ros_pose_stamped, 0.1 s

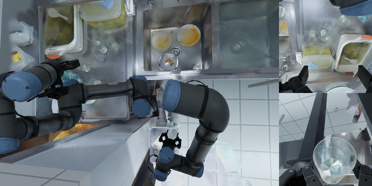R -196 28 465, 54 -31 -78, 44 90 -6, 64. L 253 413 955, 45 12 -88, 0 99 14, 88. Camera 13 -7 1575, 8 19 -98, -16 -97 -20
right_pose: {position: {x: -0.1958, y: 0.0276, z: 0.4647}, orientation: {x: 0.202, y: 0.922, z: -0.100, w: 0.314}}
right_gripper: {position: 0.0637}
left_pose: {position: {x: 0.2531, y: 0.4131, z: 0.9547}, orientation: {x: 0.017, y: 0.970, z: 0.068, w: 0.233}}
left_gripper: {position: 0.0876}

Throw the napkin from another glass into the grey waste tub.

right_pose: {position: {x: -0.1561, y: 0.0202, z: 0.5194}, orientation: {x: 0.226, y: 0.940, z: -0.103, w: 0.235}}
right_gripper: {position: 0.0237}
left_pose: {position: {x: 0.2530, y: 0.4132, z: 0.9547}, orientation: {x: 0.018, y: 0.970, z: 0.069, w: 0.234}}
